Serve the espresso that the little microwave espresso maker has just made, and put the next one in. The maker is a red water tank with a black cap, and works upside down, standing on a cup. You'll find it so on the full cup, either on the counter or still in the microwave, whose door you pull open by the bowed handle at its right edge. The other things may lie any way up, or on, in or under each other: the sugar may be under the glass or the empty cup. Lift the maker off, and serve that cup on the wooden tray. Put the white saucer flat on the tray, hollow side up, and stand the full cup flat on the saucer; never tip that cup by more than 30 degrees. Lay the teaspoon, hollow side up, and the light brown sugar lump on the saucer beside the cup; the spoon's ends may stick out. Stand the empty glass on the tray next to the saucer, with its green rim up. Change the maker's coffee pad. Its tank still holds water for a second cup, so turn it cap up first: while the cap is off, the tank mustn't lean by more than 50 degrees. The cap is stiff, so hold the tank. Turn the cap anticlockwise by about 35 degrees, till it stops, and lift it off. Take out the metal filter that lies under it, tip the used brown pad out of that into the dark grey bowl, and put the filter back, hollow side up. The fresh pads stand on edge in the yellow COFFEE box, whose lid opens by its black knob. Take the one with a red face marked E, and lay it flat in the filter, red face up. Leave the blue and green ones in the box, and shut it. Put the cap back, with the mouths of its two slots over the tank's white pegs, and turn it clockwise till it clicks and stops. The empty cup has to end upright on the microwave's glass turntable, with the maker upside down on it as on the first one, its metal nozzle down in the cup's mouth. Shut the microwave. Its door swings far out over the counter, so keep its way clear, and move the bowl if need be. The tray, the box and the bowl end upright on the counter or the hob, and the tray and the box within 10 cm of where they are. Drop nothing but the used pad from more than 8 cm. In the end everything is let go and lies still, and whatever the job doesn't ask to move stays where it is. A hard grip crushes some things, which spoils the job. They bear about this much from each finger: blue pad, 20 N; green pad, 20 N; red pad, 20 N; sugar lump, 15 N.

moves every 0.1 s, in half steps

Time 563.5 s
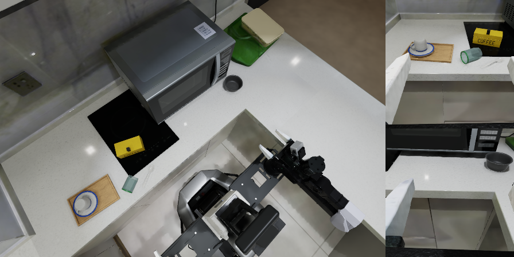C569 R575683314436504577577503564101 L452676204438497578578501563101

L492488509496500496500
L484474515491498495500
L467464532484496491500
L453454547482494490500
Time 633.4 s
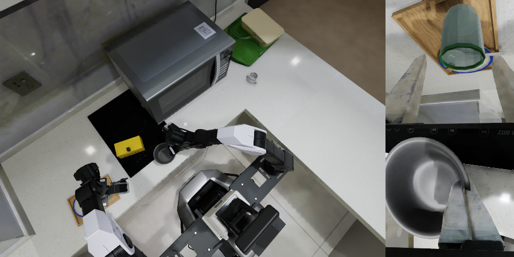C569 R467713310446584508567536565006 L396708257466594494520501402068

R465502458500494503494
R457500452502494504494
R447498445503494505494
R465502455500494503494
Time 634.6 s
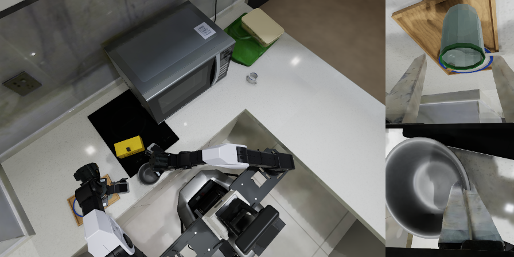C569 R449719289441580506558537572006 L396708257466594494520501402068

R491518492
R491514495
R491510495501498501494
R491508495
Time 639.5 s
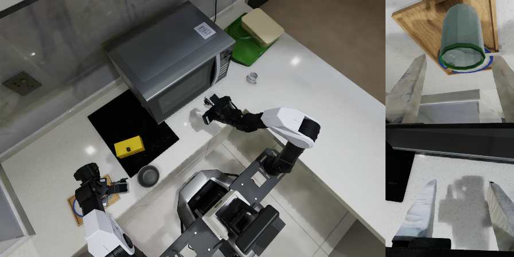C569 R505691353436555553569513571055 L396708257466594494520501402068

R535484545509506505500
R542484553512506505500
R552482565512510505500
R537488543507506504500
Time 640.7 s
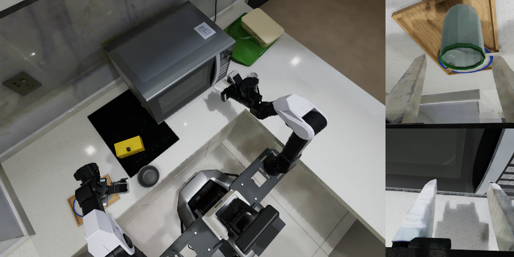C569 R526681381437534570575504566055 L396708257466594494520501402068

R520504541506506502500
R508502542507504504500
R504506538506504502500
R505508534504504501500
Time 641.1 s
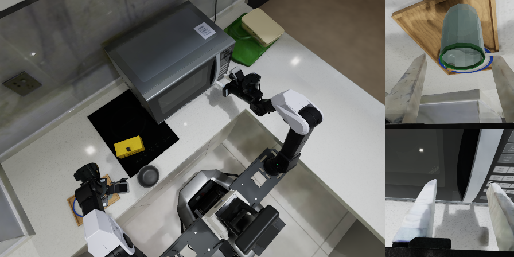C569 R527681387438529573577503564055 L396708257466594494520501402068

R503506527504502501500
R503504524
R503504521504502501500
R503504518
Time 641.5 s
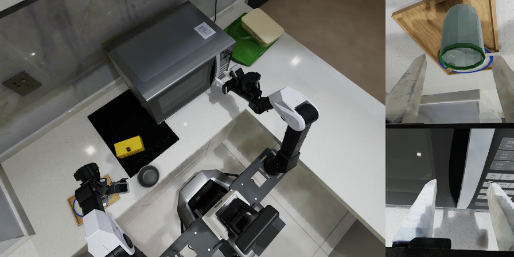C569 R528681391439526575578502563055 L396708257466594494520501402068

R503506518503502500500
R503504518
R502502513
R500502506
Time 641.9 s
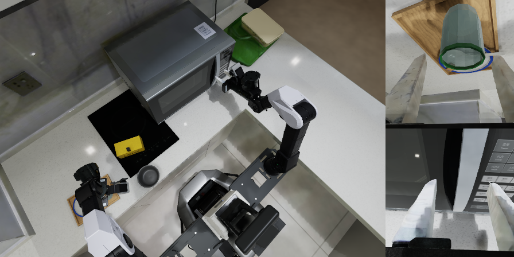C569 R528681393439526575578501562055 L396708257466594494520501402068

hold
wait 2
R495504512
R488508519
R491508516
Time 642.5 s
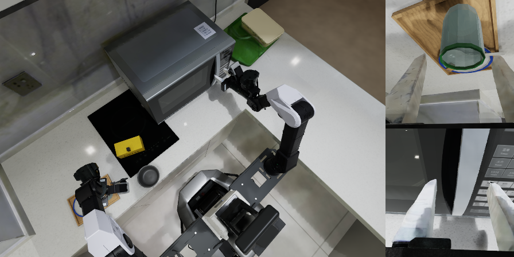C569 R527682396439525576578501562055 L396708257466594494520501402068

R491512513
R491510513
R491510513500500500500
R492512512
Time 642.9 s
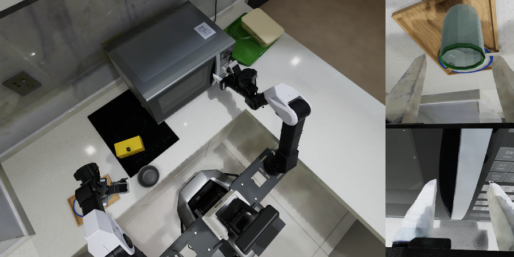C569 R525683398439525576578501562055 L396708257466594494520501402068

R491510513
R491508513
R491508510
R496508504500500500460
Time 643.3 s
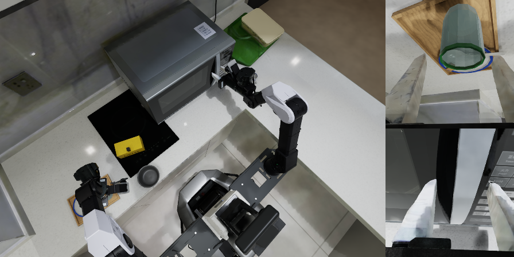C569 R524684400439524576578501562048 L396708257466594494520501402068

R499506501500500500460
R500504500500502500460
R501502501499502499478
R501502501499502499479
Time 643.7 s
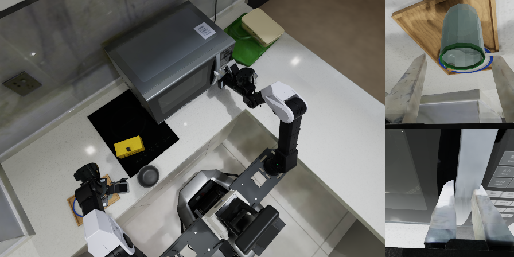C569 R524684400439524576578500563021 L396708257466594494520501402068

R501502501499502499479
hold
hold
hold
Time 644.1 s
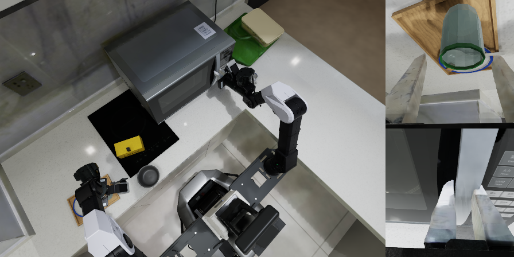C569 R524684400439524576578500563021 L396708257466594494520501402068

hold
R516502479500510500490
R530504457500518500490
R537502437500522500490
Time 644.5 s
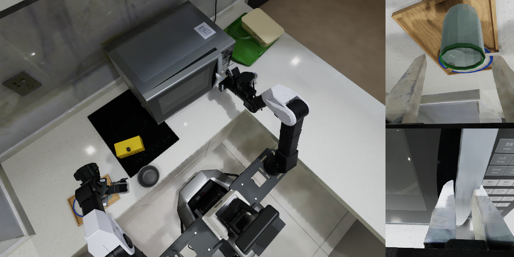C569 R527684396446524581583500556022 L396708257466594494520501402068

R535502430497522500490
R534502426497522500490
R522502448497514500490
R519502445499514501490
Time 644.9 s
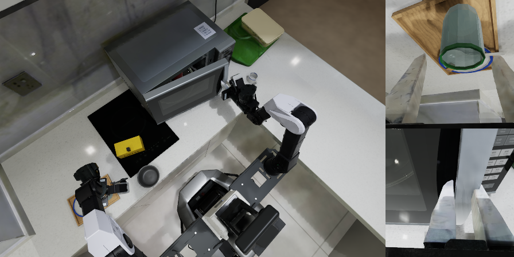C569 R533684384458524587590500544022 L396708257466594494520501402068

R521504433499518501490
R523504429497520500490
R514504445497512500490
R508504454497508500490
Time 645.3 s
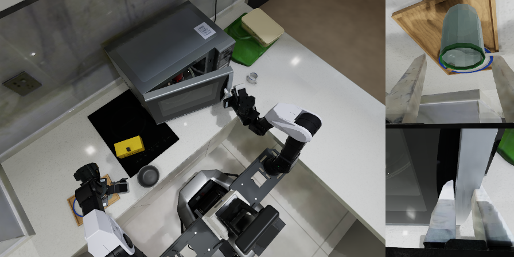C569 R536684374469524592595501532022 L396708257466594494520501402068

R506504457497508500490
R505504461497508500490
R502506467499506501490
R503506473
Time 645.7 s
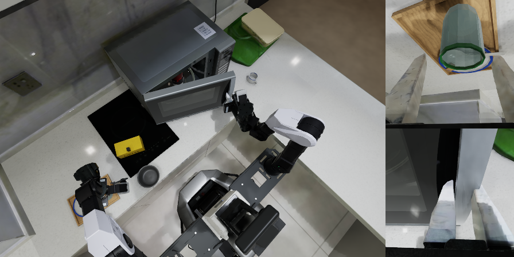C569 R538684368475524594597501525022 L396708257466594494520501402068

R501506477497502500490
R500506479496502502490
R502506480497504500490
R502506480
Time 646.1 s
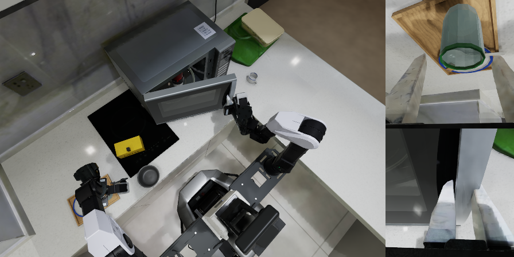C569 R539684365479524595598501522022 L396708257466594494520501402068

R502506483497502500490
R499506489
R500506494
R498506496
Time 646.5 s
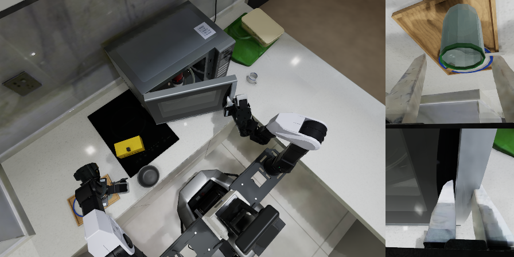C569 R539684364480524595598501520022 L396708257466594494520501402068

R498506496
R500506497
R500506497
R500506497
R500506497
R500506497500498500540
R500506497500498500540
R499500501500500500540
R495490503503500503540
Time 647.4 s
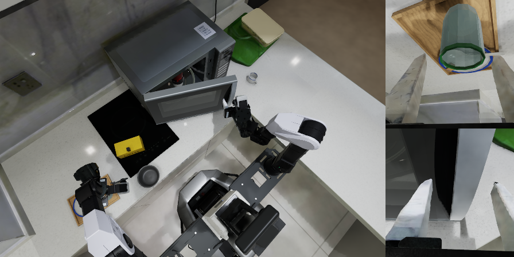C569 R539686363480526594598501521071 L396708257466594494520501402068

R496490502503500503525
R499492501501500501511
R499496501
hold
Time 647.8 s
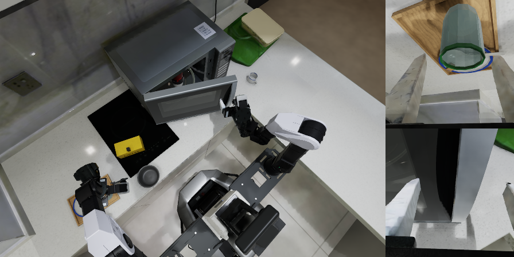C569 R539685363480526594598501521089 L396708257466594494520501402068

hold
hold
R499498501500492500500
R499498501499484499500
R504496504499474499500
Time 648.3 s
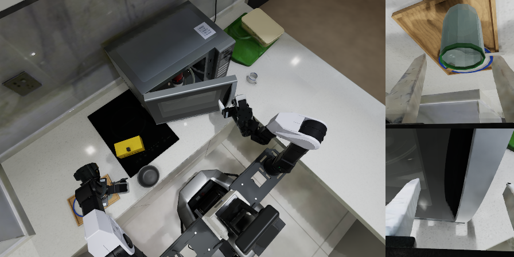C569 R537686363469527591595500532089 L396708257466594494520501402068

R506492505499468499500
R513490509500468500500
R512488511499468501500
R513490512497470500500
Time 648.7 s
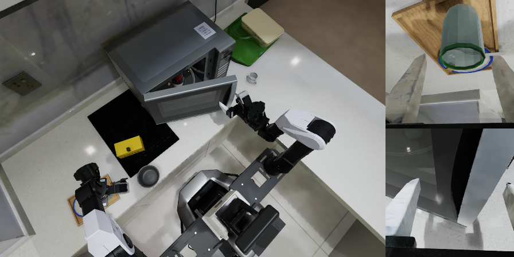C569 R536685363446529579582500557089 L396708257466594494520501402068

R513490512499468499500
R511486512500468500500
R512488513499470499500
R511488515499468499500
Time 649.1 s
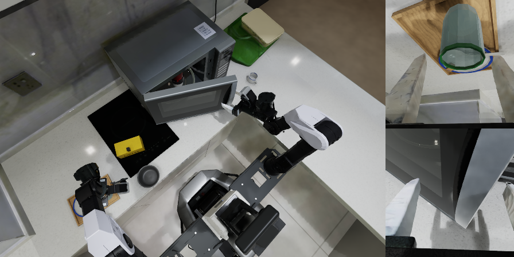C569 R535683363427531560564500577089 L396708257466594494520501402068

R509488514499468499500
R511490515499468499500
R508492515499468499500
R507494517497468497500
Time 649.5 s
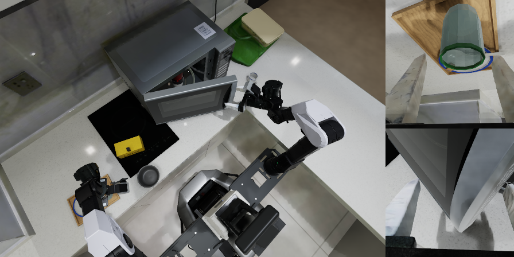C569 R536680364413531539540498592089 L396708257466594494520501402068

R507498514494468498500
R487496494494478498500
R469498475496490496500
R477490445497496495500
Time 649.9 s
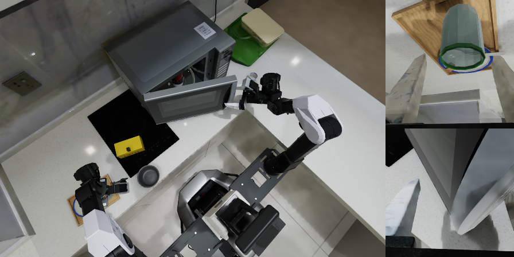C569 R533680362411535527529500596090 L396708257466594494520501402068

R494480425497500495500
R505470413500502494500
R503472442
R502468443503502497500
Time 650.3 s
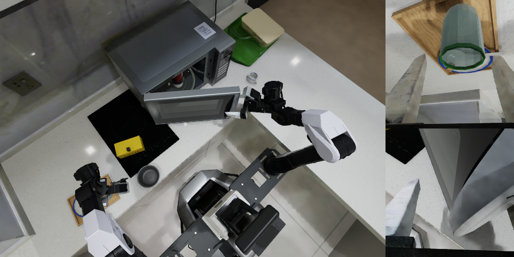C569 R534677350413539529531500595090 L396708257466594494520501402068

R502470435498506493500
R501468421498504493500
R498468442
R495470442504500498500
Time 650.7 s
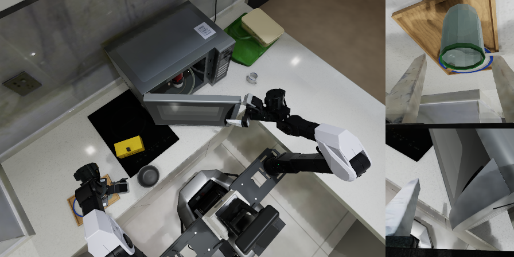C569 R534673339416544531535501594090 L396708257466594494520501402068

R496474435498506493500
R491468420498504493500
R491468441
R486474440503496500500
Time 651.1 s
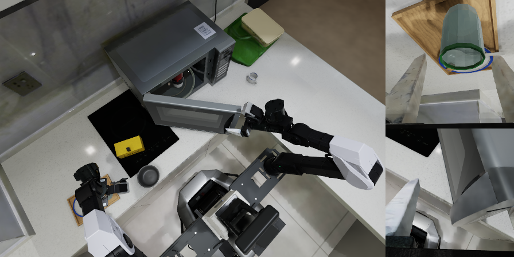C569 R533670329420549535540501591090 L396708257466594494520501402068

R487484433498504493500
R485486433
R479486428500494497500
R479494433497502495500
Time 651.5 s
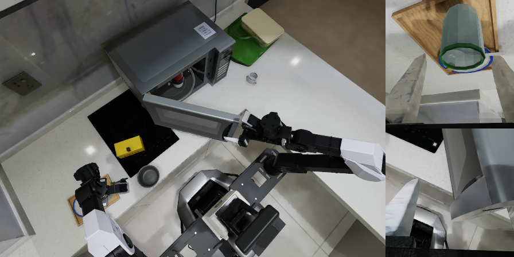C569 R530668318425553538546501589090 L396708257466594494520501402068

R478498438497496495500
R477498445498494496500
R482500457498500496500
R483504461498498493500
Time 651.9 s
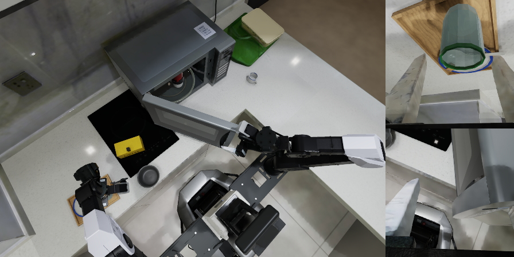C569 R527667309426555538547502588090 L396708257466594494520501402068

R485504468500498494500
R487504475
R489504479498500496500
R492504482
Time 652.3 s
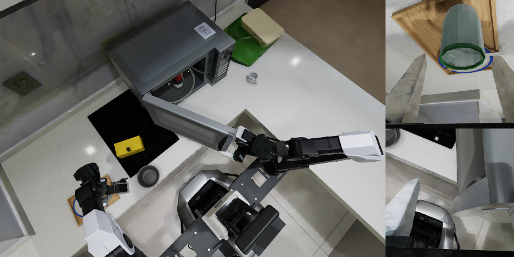C569 R525667305427557538547502588090 L396708257466594494520501402068

R490504484
R490504484498500496500
R493504486
R497502492
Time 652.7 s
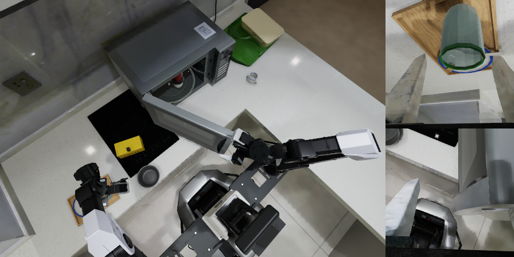C569 R524667302428558538547502588090 L396708257466594494520501402068

R498502496
hold
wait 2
R527502500
R555502498
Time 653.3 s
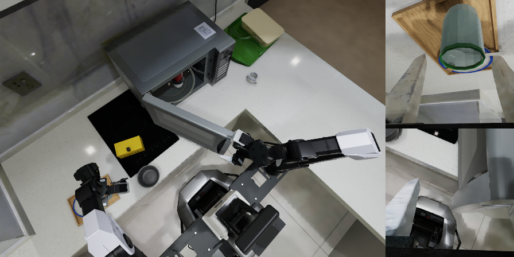C569 R526669302430560538548501588090 L396708257466594494520501402068

R572500513
R573492527
R557492529
R548492545499506504500
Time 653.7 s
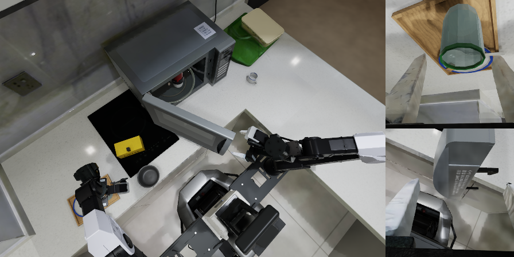C569 R537668305429560536545501589090 L396708257466594494520501402068

R541496560
R543496575500510503500
R543496575502512504500
R525500581503518508500
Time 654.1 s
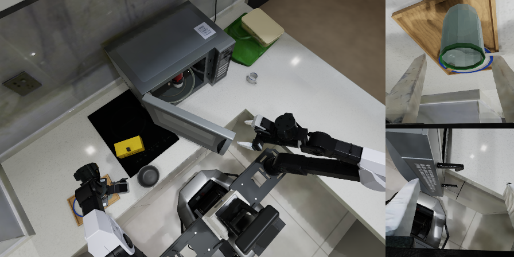C569 R543668317427559536544501590090 L396708257466594494520501402068

R508506587506522511500
R497512585508520509500
R499518555502514504500
R486522549500508503494
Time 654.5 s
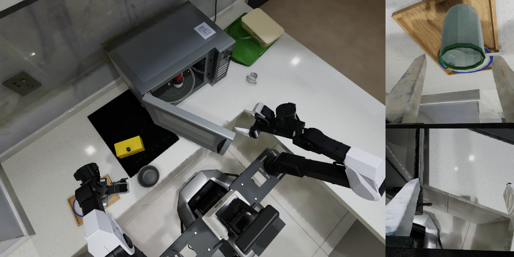C569 R542668330427551546553500585089 L396708257466594494520501402068

R469522556503508505494
R462528565502508504500
R476530543
R471532541499506501491
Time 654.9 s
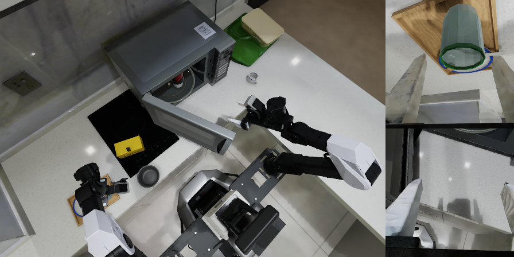C569 R536670340427546550556499583083 L396708257466594494520501402068

R460532548502506507491
R454536555503504505495
R470538534
R468538533497504500500
